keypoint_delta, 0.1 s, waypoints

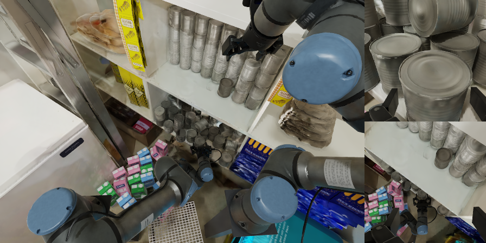R 198 344 486, 0 88 48, 100 -3 5, 88. L 170 1193 643, -6 37 93, 100 0 7, 88. Camera 767, 3 82 57, 100 -4 0

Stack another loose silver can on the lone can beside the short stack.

L499500502499501500499501500
